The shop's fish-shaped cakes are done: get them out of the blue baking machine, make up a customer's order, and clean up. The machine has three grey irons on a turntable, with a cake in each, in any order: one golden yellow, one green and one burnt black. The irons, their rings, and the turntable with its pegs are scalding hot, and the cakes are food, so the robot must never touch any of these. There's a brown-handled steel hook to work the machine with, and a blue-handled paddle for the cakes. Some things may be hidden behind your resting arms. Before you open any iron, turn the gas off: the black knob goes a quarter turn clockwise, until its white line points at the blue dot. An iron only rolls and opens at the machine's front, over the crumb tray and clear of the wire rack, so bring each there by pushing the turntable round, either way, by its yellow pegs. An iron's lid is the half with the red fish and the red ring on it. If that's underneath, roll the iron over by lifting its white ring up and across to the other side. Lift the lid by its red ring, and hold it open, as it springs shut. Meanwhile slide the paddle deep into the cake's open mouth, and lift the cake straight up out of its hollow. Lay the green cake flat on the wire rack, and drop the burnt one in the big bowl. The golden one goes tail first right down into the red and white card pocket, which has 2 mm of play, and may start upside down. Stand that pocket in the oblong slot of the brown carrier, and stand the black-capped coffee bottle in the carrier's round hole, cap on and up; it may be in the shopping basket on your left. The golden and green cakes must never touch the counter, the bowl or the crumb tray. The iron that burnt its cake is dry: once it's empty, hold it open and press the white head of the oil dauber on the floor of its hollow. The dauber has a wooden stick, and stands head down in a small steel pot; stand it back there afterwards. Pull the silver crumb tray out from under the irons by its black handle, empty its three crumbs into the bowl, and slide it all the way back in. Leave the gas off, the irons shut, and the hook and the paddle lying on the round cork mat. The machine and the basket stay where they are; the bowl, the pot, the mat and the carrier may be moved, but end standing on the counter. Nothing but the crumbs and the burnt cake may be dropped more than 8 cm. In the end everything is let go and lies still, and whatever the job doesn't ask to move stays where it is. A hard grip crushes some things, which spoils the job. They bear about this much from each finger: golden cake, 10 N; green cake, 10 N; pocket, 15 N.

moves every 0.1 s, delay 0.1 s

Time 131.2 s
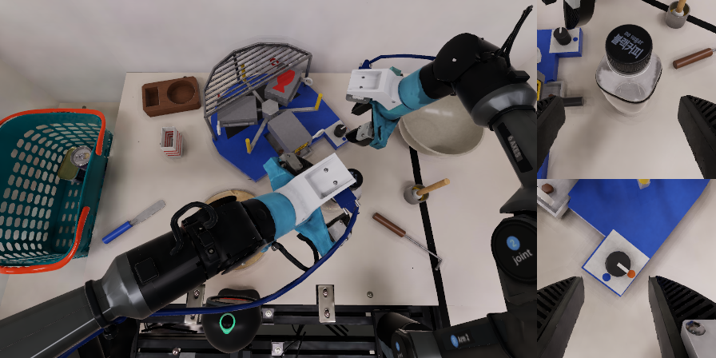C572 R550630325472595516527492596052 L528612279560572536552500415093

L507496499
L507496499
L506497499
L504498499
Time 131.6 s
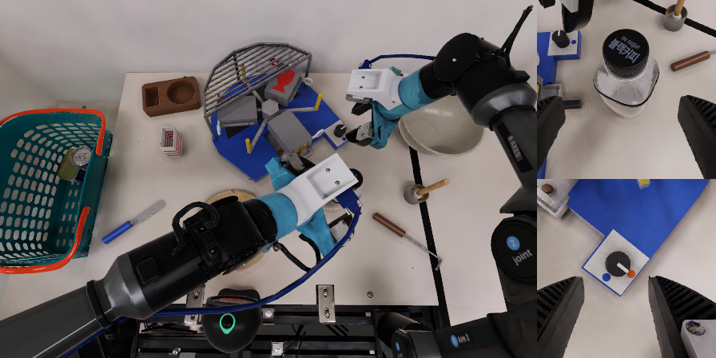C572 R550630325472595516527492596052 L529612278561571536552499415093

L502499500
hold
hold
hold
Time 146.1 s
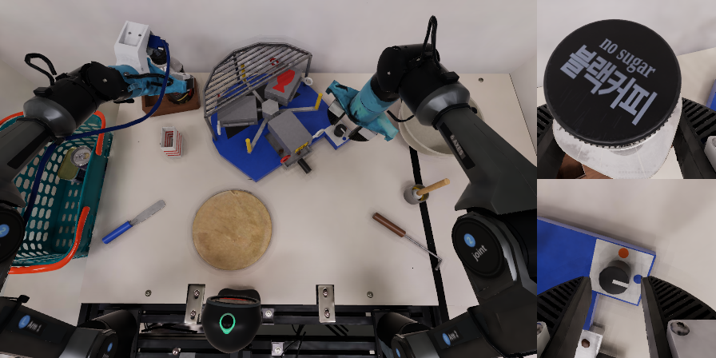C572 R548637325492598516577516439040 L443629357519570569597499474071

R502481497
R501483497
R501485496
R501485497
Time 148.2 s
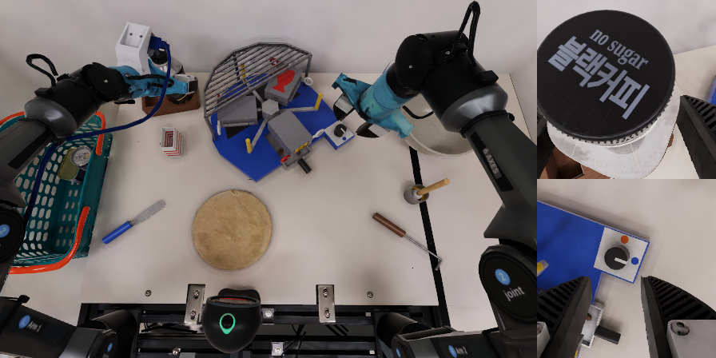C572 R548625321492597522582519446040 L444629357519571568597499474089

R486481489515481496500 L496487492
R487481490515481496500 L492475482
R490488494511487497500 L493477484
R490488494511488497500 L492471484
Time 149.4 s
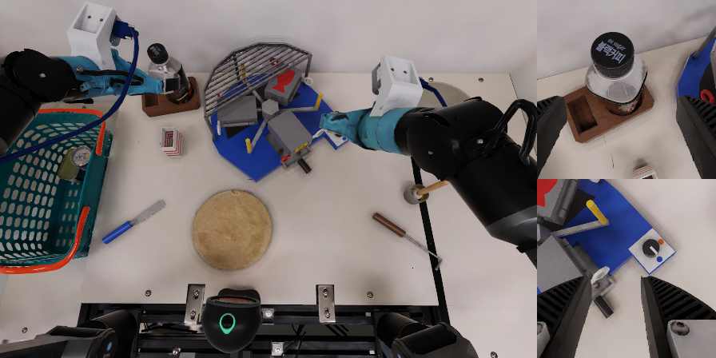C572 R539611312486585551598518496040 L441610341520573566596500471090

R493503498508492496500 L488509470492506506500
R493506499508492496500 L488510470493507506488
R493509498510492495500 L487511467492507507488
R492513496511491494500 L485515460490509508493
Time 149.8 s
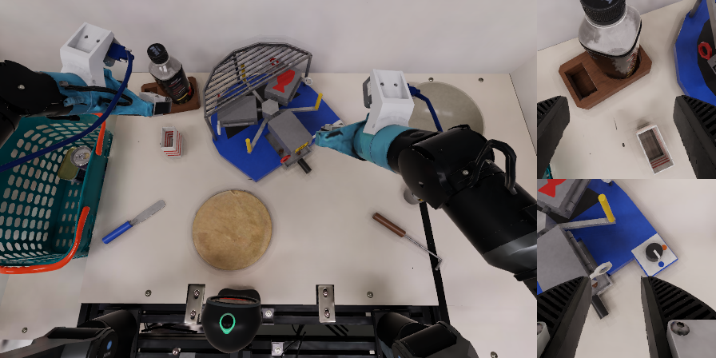C572 R538612310486581557599512507040 L437613330521580557593502463082

R493509498508493496500 L488511470493507506500
R492509498508493498500 L488511470493507507491
R491510497509491498500 L487512467492508507491
R489513495510490497500 L486515460490509508495
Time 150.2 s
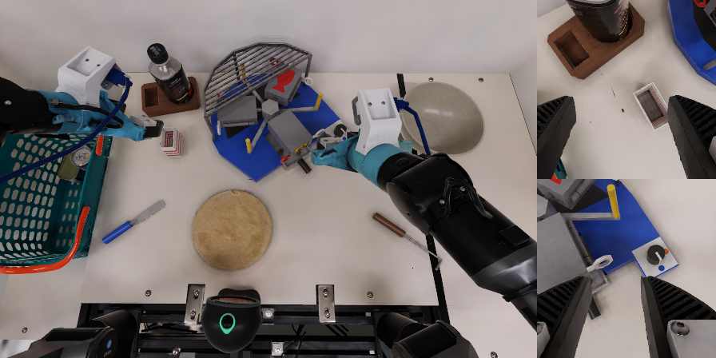C572 R537616309486577562599505516040 L435617319520586548589504455073

R491509497508492498500 L488512469492507506500
R490509497507491500500 L488512468492507507492
R489511496507489501500 L486513465491508507492
R488514493508487500500 L485515459490509508495
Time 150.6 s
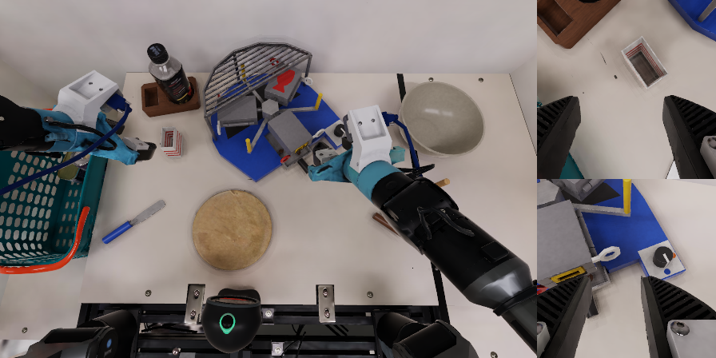C572 R535620307482572567596500526040 L432621309518591538585506447065

R491511495506491501500 L488512469492507506500
R492512495506491501500 L488512468492507507491
R491513494507489501500 L486512465491508507491
R489518492507487501500 L484515459490509508495
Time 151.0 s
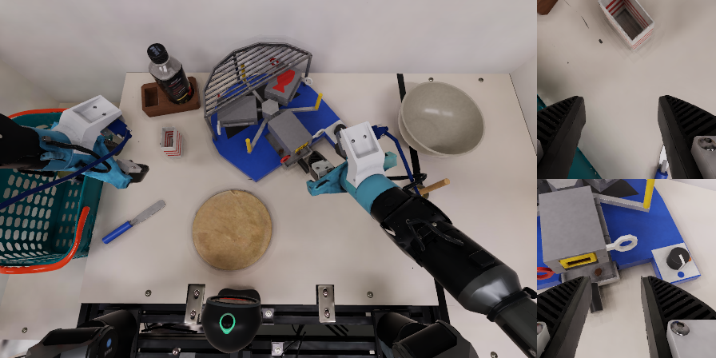C572 R532624305474568569593498537040 L428625298515595529579506439056

R491515494506490501500 L487512468492507506500
R490517493504490502500 L488512467491507506491
R490521492503490504500 L487512464491508507491
R489525490502489505500 L486514460490509508495
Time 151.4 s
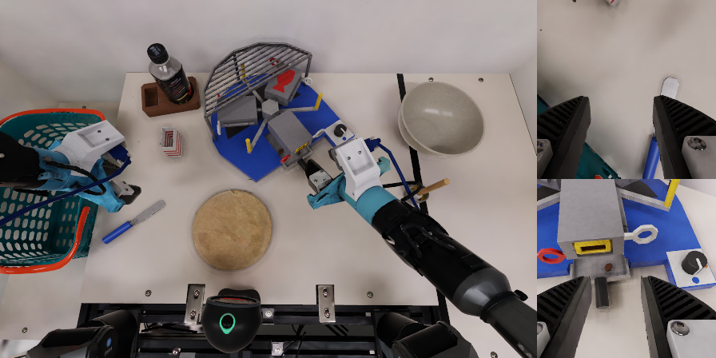C572 R530628303465563570588495548040 L425628287511598519573505432048

R490521491501490505500 L488512467491507506500
R493512494501494503500 L489510472492506505492
R495506497500497503500 L490508475493505505492
R497505498 L490507476494505505495
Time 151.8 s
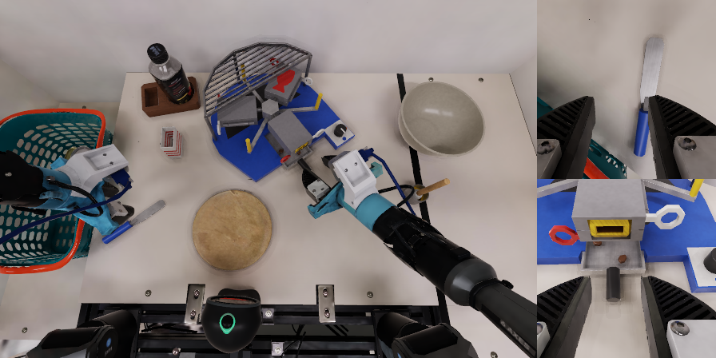C572 R528633301457560567583496556040 L422632278506599510568503426040

R498505498 L491506479494504504500
R498505497 L492506482495504504500
R498506497 L493505484496503503500
R498505498 L493504486496502503500
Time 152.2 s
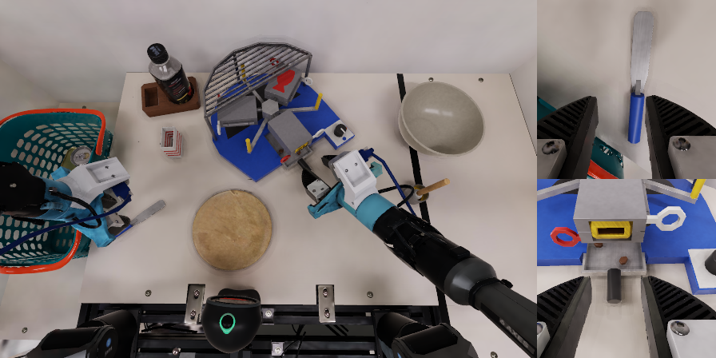C572 R527633301456560567583497556040 L421634272503600506565502424037

R499503499 L494503487496502503500
L494503487496502503500
L494504487496503502500
L495503489497502502500
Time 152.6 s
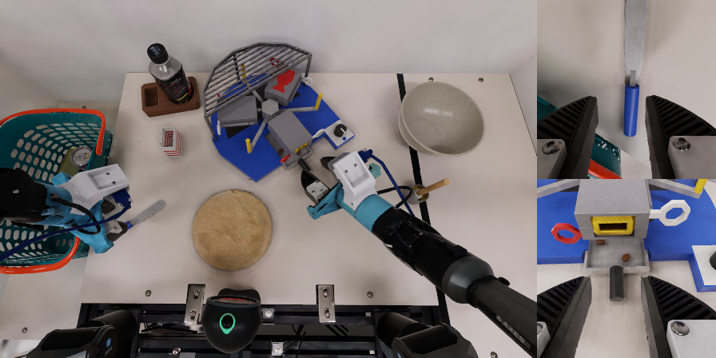C572 R527634300456560567583499556040 L419635270501600503563502422037

L496501492498502501500
L497500494
L497500495
L497501495
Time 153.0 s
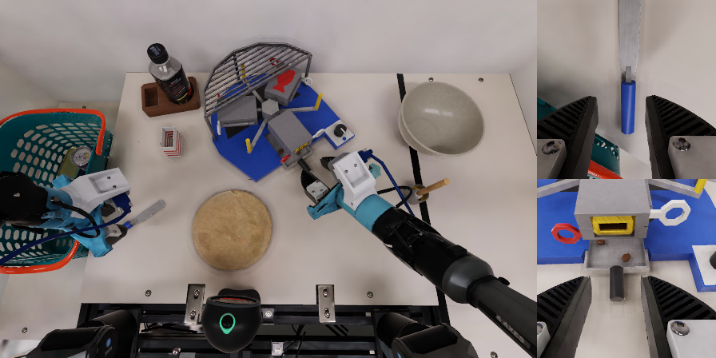C572 R527634300456560567583499556040 L419635268501600503562502421037

L496501495
L497501495
L498500497
hold
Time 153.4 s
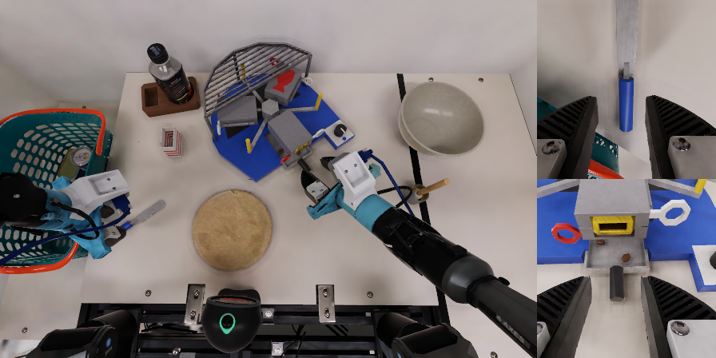C572 R527634300456560567583499556040 L419635267500600502561501421037

hold
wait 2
R497510503 L499511499
R495520506499499500500 L499523497
R493525509 L499530498
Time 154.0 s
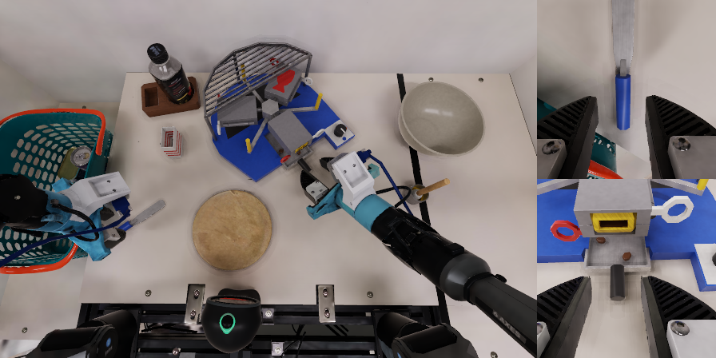C572 R527636301455561566582499557040 L418637266500600500561500421037

R492524511 L499531502
R491516513 L499525504
R490508515 L499520504
R492500512 L500513504
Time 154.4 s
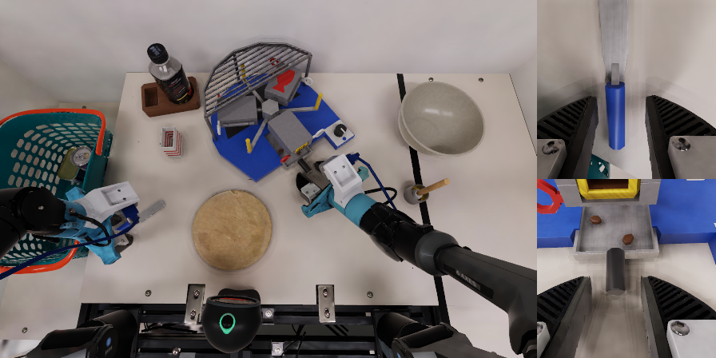C572 R525645303455562564582500557040 L418645265500600500561500421037

R495497508 L500508504
R497497504501499500460 L500504504
R497497504501499500460 L500503503
R498498503501499501475 L500503503
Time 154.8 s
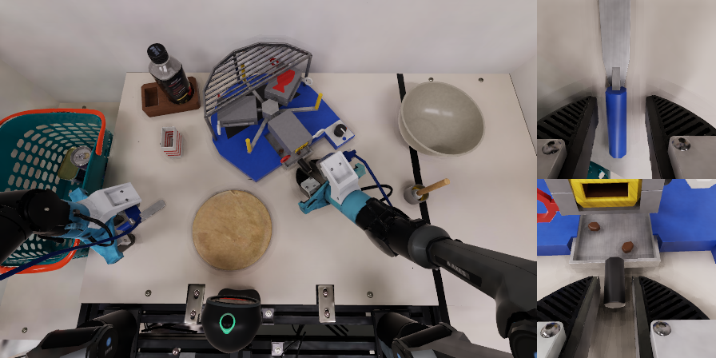C572 R524645305455561565582500557021 L418647265500600501561501421037

R498498503501499500485 L500503503
R498498503501500500485 L500503502
R498498502501500500485 L500502502
R503498497 L500502502500500501463
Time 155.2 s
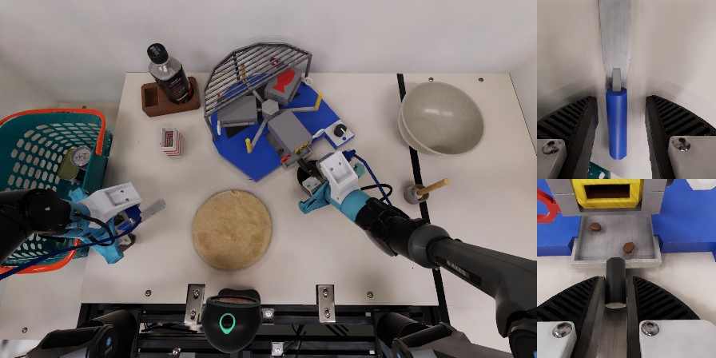C572 R524645305455561565582500557016 L418647265500600501561500421037

R507498491 L500502502500500501463
R511499484 L500502503500499500478
R515499478 L500502503500500500486
R518499474 L500502503500500500486
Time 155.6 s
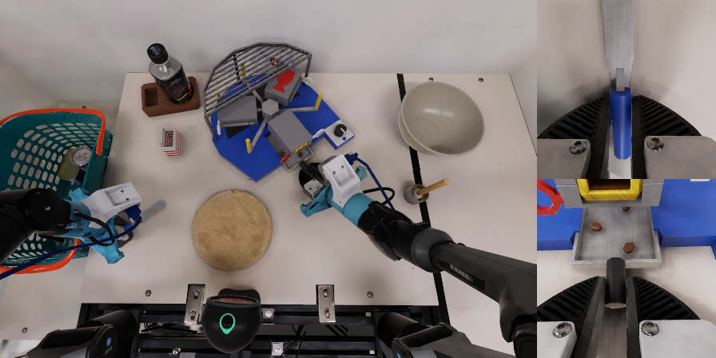C572 R525645302455561565582500557016 L418647265500600500562500421015

R520498471 L500502502500500500486
R521498470 L500489502
R521498470 L500477502
R514498480 L500479502
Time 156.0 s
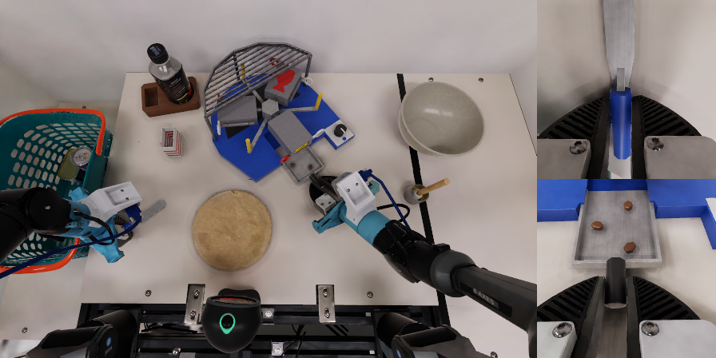C572 R532645293455561565582500557016 L418646266500600500562500421015

R511498483 L505477500500496500490
R510498484 L509477500501493500490
R511498483 L511476501501491500490
R509497484 L510478501501492500490
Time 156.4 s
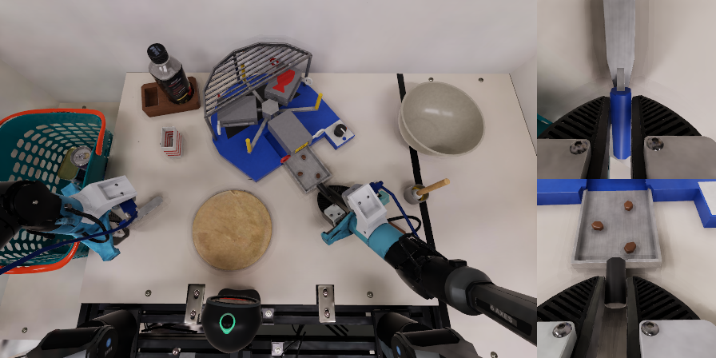C572 R536645288455561565582501557016 L419640266500600500565500424015

R505497489 L507484501501495500490
R502497493 L508490500500494500490
R501497496 L509493501500493500490
R501497497 L510494501501492500490
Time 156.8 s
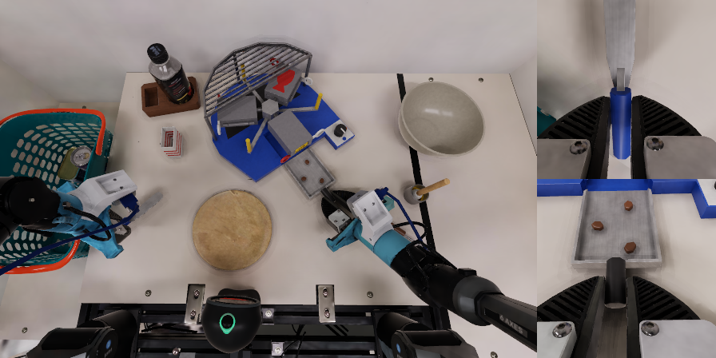C572 R537645286455561565582500557016 L422637266500600500570500428015

R500497497 L510494501501492500490
R500497497 L510495501501492500490
R500497498 L510495501501492500490
R500497500 L507494501501494500490
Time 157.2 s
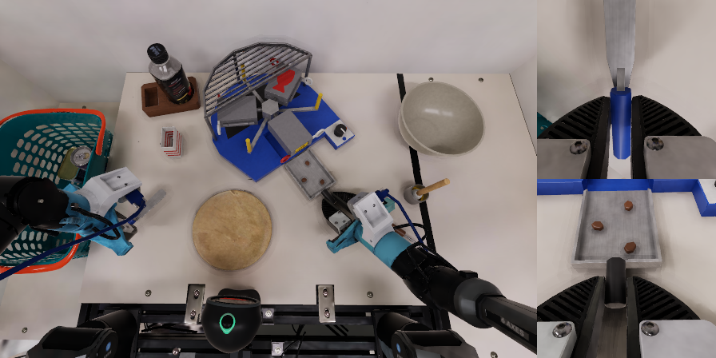C572 R537645285455561565582500557016 L425637266500600500576500434015

R500497501 L504494502501496500490
R499498501 L502495502
L501495501
L501495501
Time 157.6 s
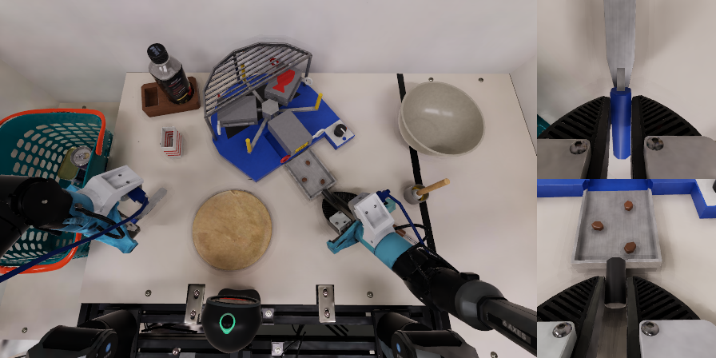C572 R537645285454561565582500557016 L426637266500600500578500438015

L501495501
L501496501
L501497500
L500498500
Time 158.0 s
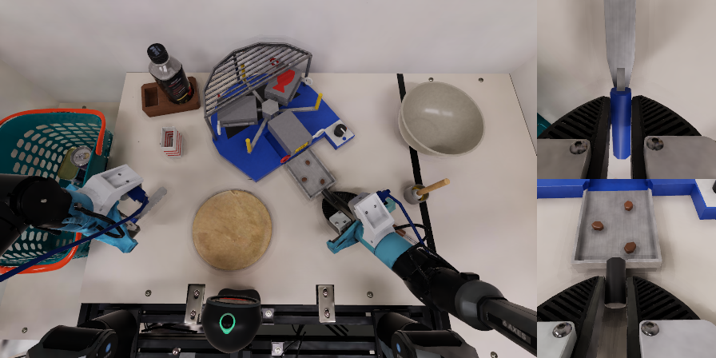C572 R537645285454560565582500557016 L427636266500600500578500438015

hold
hold
hold
R503492496 L510500501500493499490
R506483492499500500490 L520500502500485499490
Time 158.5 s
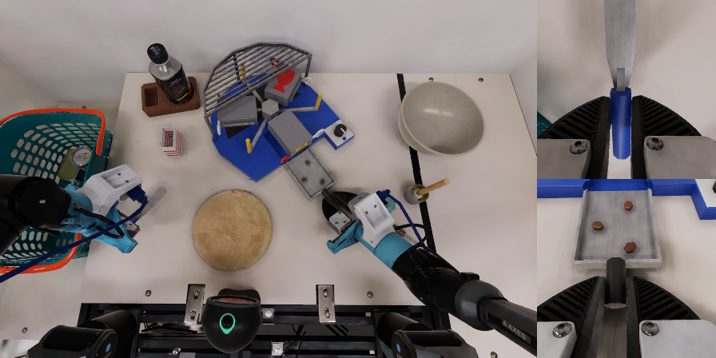C572 R537644285454560566582500557016 L427635266500600501579500439015

R508478487 L527500502500479499490
R510480485497500499490 L529501502499476498490
R511485490502502495490 L529503501498475498490
R511488497506503492490 L530503501498475498490
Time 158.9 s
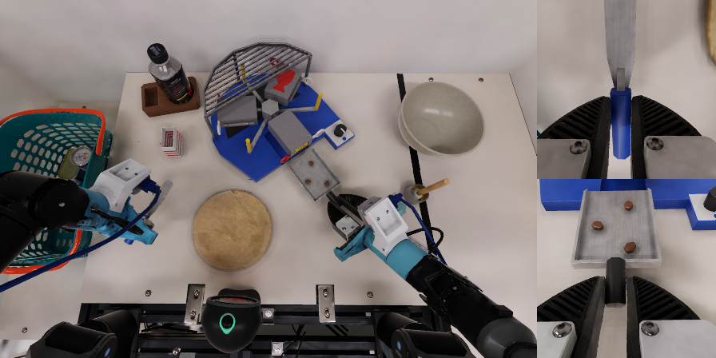C572 R538637281453559565581500559016 L435635267501600502590500456015

R512490502509505491490 L531503500498475498490
R511492502509505491490 L531503501498475498490
R514487502511506488490 L531503501498475498490
R518481503514506484490 L532503501498474498490
